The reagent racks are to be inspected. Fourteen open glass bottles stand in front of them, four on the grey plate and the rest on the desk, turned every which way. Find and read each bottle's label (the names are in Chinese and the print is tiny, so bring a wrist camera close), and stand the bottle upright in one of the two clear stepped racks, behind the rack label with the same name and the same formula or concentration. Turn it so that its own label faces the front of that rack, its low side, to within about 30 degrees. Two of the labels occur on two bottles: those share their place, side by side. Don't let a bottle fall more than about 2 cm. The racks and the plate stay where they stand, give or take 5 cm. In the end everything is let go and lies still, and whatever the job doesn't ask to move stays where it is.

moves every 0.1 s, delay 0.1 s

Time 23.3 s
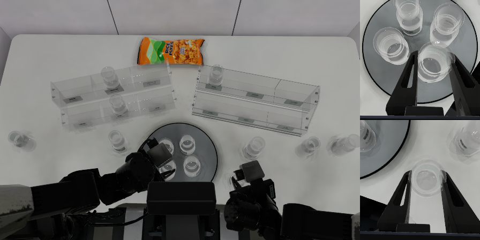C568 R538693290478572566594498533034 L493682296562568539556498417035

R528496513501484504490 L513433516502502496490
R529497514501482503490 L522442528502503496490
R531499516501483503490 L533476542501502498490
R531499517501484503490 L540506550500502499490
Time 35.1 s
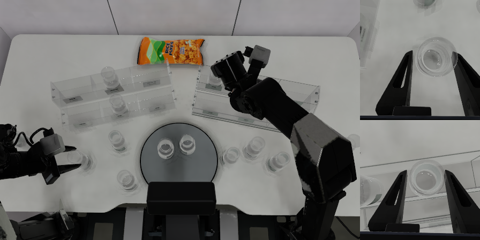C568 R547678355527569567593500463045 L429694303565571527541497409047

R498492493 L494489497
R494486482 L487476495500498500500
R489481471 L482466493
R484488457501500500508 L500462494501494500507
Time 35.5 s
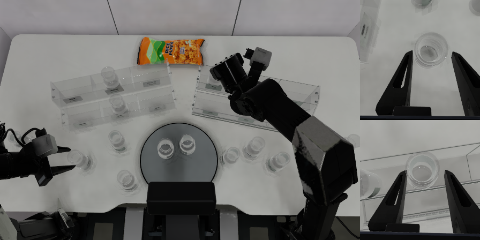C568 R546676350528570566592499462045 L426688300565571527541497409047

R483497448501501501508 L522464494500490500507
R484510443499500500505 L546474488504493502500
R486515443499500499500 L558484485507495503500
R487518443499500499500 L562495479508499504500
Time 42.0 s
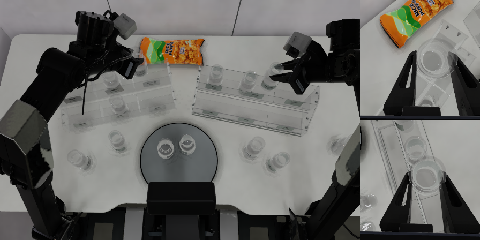C568 R558664350439571536551500586031 L472664363547570553576498435038

R500510501 L500511499
R500511501 L500512499
R500513501 L500514498
R500516501 L500516499
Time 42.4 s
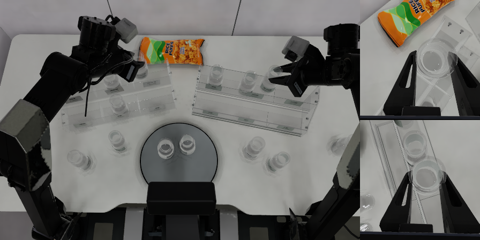C568 R559668351439571536551500586031 L472668363548570553576498435038

R500521500 L500521499
R500525499 L500525499
R500523499 L499524499
R500520499 L499520498
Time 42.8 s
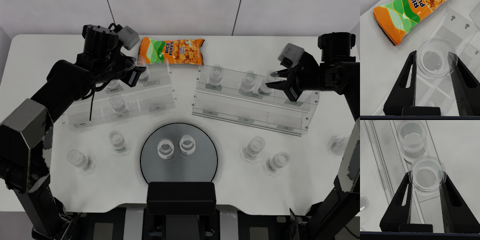C568 R559676351439571536551500586031 L472676363548570553576498435038

R500511499 L500511499
R500504499 L500505499
hold
hold
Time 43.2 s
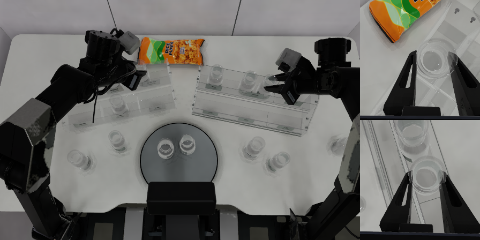C568 R559679351439571536551500586031 L472678363548570553576498435038

hold
hold
R500501500500500500515 L500501499500500501514
R500501500500500500515 L500501499500500501509
R501500500500500500511 L499500499500500500505
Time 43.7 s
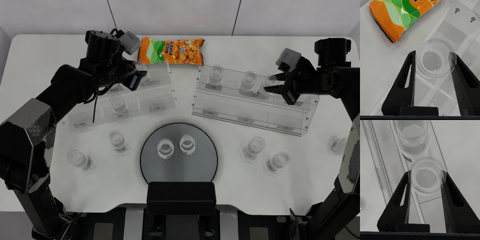C568 R559679351439570536551500586043 L472678363547570553576498435047

hold
R504494498 L497497497
R507489496 L495493495
R514472493501502501500 L491482489499498500500
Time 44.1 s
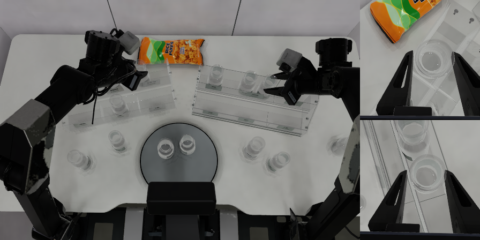C568 R560677350439571536551500586045 L472677362548570553576498435046

R519458490501503501500 L486472485500497500500
R491463488503505502508 L477465479501491500508
R461477487503506502508 L468463475501485500508
R437497480503504502505 L459478472501482500504
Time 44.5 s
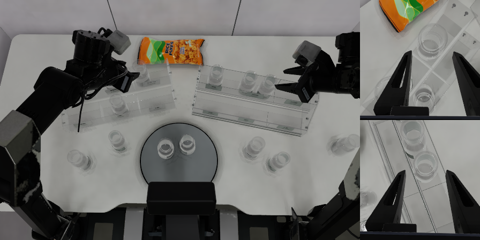C568 R559665346441568543559501581052 L464667355541571557583498444053

R430507478503503503500 L452494472502481500500
R429513475502503503500 L448508472501480500500
R429514475503504503500 L448510473501479499500
R429514475503504503500 L449510473501478500500
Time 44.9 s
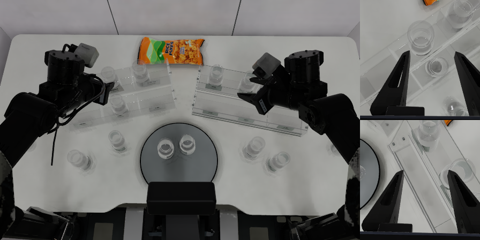C568 R534668341443564552569501573053 L445668346523571567595498469053

R429515474503503502500 L450510473501477500500
R429514475503504502500 L451511473500477500500
R428517475502504502500 L450512474500477500500
R429519475502504502500 L450512475501477500500
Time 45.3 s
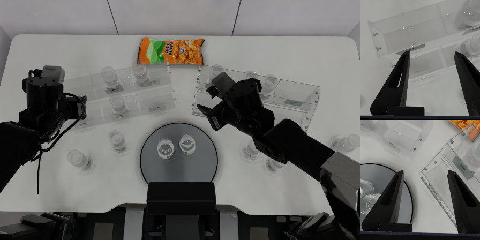C568 R512671334447559561576501565053 L428673337504571571600498497053

R429518475502504502500 L450513474501477500500
R428515475502504502500 L450513473500478500500
R428515475503504502500 L450513474500478500500
R428516475503504502500 L449513474500478500500
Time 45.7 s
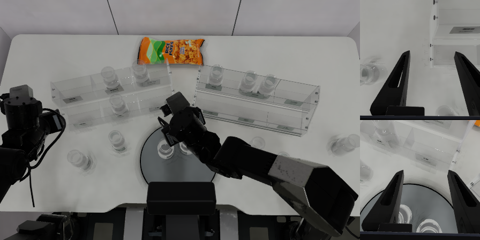C568 R484677327452554569583502556053 L406678327480570568595497531053

R428517475503504501500 L449514473500479500500
R435516476502504500500 L455513476500483500500
R440515477502503501500 L462511479499486500500
R457510483 L474508486499490500500
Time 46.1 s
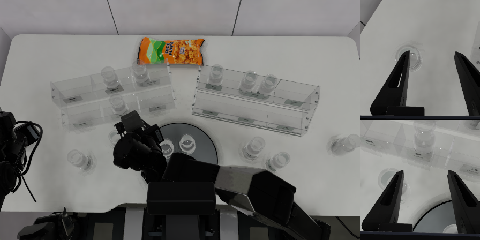C568 R460682320457550575588502548053 L389683318464570562585498552053

R471508487 L483506491499494500500
R487504493 L493504495
R493500494 L497503497
R496501494 L500502499
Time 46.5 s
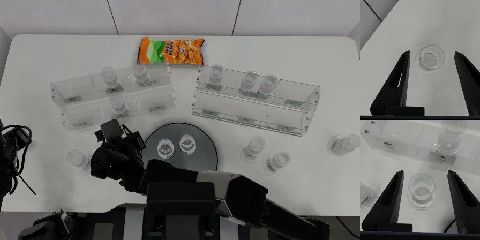C568 R454684318457550575587502549053 L385684316461570560582498557053

R497500494 L500502499
R497501494 L500502499
R497502494 L500502499
R498501495
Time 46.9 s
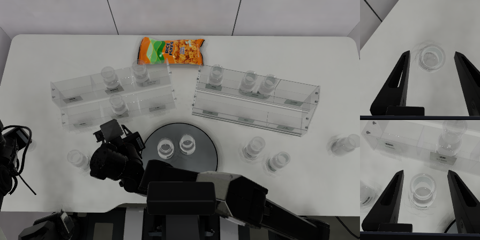C568 R453684318457550575587502549053 L385684316461570560582498557053

R499501498
hold
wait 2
L499503503
L498506507
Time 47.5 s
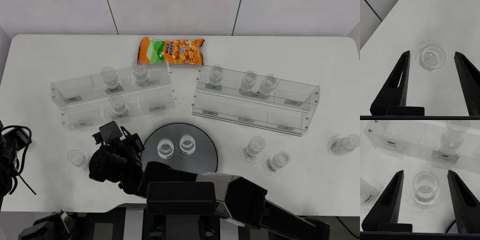C568 R453684317457550575587502549053 L384684316461570560582498557053

R499512501500501499500 L499518506
R498524503 L500528503
R499530502 L501528499
R501530501 L501522499
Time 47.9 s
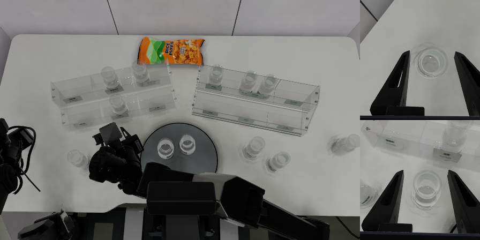C568 R452690317457550575588502548053 L384692318461570560582498557053

R501516501500500499468 L500512500499499499468
R501506501501500500468 L500506500499499499468
R501500501501500500480 L500501501500500500481
R501500501500500500490 L500500500500500500487
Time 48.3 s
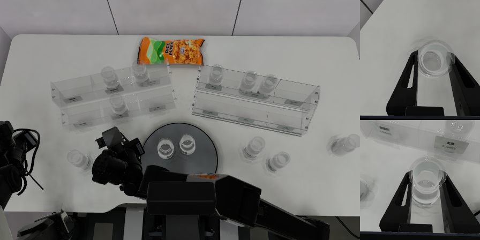C568 R452694318458550576588502548031 L384695318461570559582498557034

R501500501500500500490 L500500500500500500487
R501500501500500500490 L500500500500500500487
R502497501 L500493500
R503494501 L500487500
R510488503 L504468501501506501490
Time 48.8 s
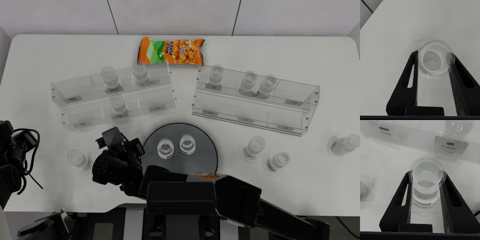C568 R452694318458550576588501548031 L384694317461572558582498557034

R516483505 L507452502502512501490
R528480509500502501490 L520443500505516501490
R536479514500503502490 L533442496505518501490
R544480517501503502490 L550456493504522501490
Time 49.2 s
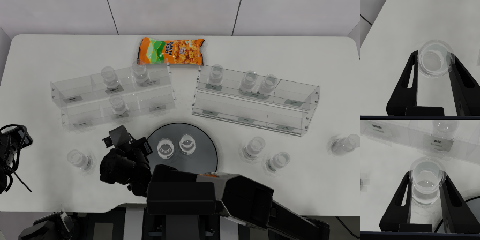C568 R461690318459551575588500548031 L392677316475573564592498539034

R546481517501503502490 L559468492504523501490
R548483517500504501490 L564480490503525500490
R548484516500504501490 L566484490502527500490
R548484516500504501490 L566486489502528500490
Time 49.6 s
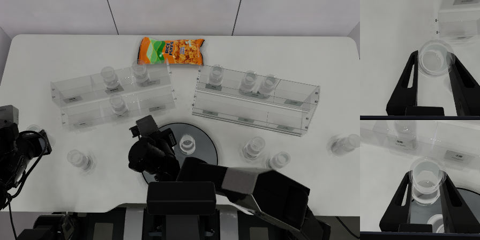C568 R478685323461551577589500546031 L415670313495572569600498509034

R548484516501504502490 L568487489502530500490
R548484516501504502490 L567489489502530499490
R548485515501504502490 L567489489501529499490
R548484515501505502490 L566493489500529500490
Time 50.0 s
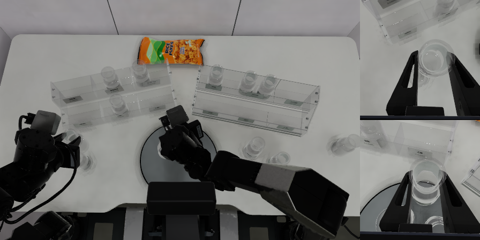C568 R496681327463551578590500543031 L441665308522570567596497471034

R549484515501505501490 L567496489500529501490
R549484515501504501490 L566500489500529500490
R549484515500504502490 L567502489500528500490
R549486515501505502490 L565506489500527500490
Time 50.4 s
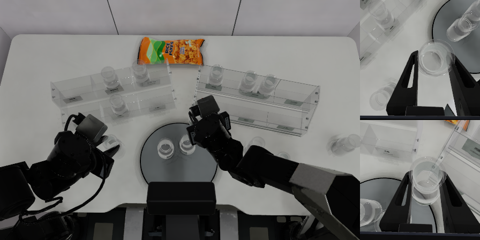C568 R511677331466551579592500540031 L463664304544570556580498440034

R550487515501505501490 L565509489499528500490
R550491514501505501490 L564512489499526501490
R551494514501505501490 L564512490500525501490
R548500513501504501490 L565514489500526501490
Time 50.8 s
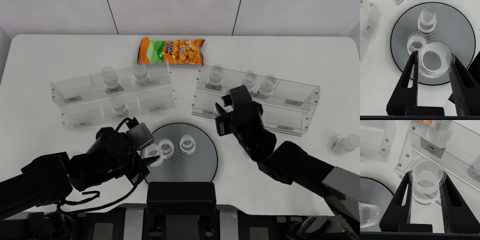C568 R531674336469551580593500537031 L490667299563570533548498412034

R546504513501505501490 L565515490499525501490
R538508511501504501490 L566516490499524501490
R531509509501503501490 L567517490499523501490
R521506506501503501490 L564526491499522501490
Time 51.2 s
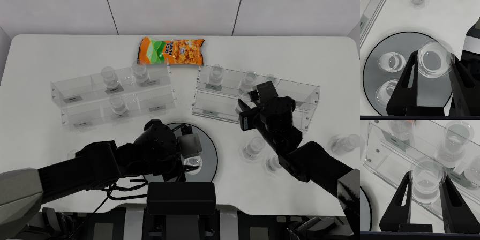C568 R544678339470551581594500535031 L515671294571569509515498401034

R515503505501503501490 L560535491499521502490
R507499503 L544546494499518502490
R505498503 L530552495499516502490
R503497502 L514544498499510503490
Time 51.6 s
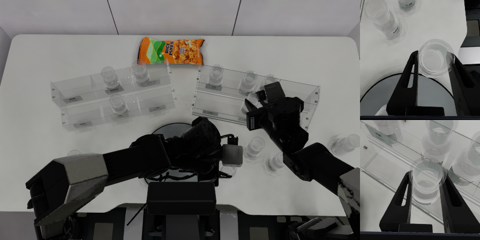C568 R547679340472551581594501533031 L533685290571570490487498401034

R503496502 L506529500499506502490
R503496502 L502511501
R503496502 L501502502
R502497502 L501498501
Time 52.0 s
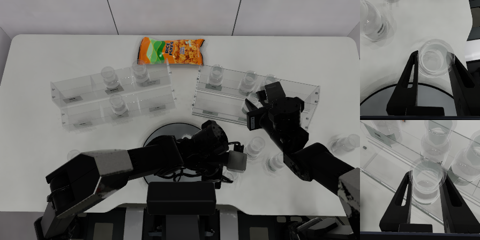C568 R547679340472551581595501532031 L534693290568572485482497402034

R501498501 L501497501
L501497501
L501497501
L501498501
